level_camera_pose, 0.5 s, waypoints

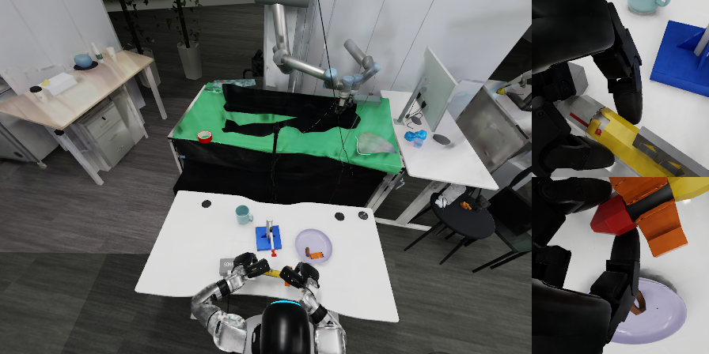R 159 1089 343, -45 89 2, 18 7 98, 28, tips -10 66 131, -8 104 129, -48 45 62. L -18 1084 374, 43 89 -13, -9 -10 -99, 27, tips 5 -71 131, 6 -103 130, -40 -46 63. Camera 1163, 2 75 66, 100 -2 0
R540772336455589502518507598028t500500500i500500500m500500500 L496771343543589487491490401027t500500500i500500500m500500500

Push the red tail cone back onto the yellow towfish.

R539772336455589502517506598052t499493501i499505501 L496771343544589486490490401000
